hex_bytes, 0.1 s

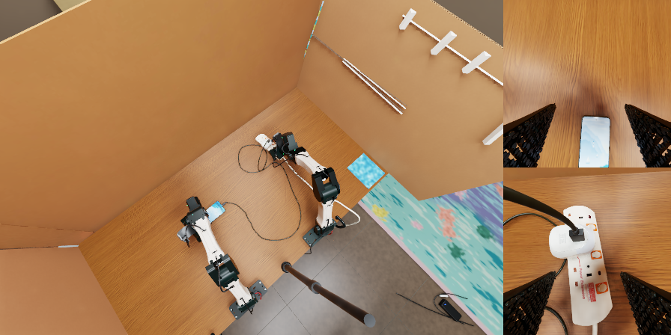R 155 1244 534, -38 80 46, 79 2 61, 95. L -289 1186 52, -41 86 -30, -69 -8 72, 96. Camera 1299, 1 95 31, 100 -1 0

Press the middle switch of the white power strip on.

7FA8008068037F2802008800800800800800800000
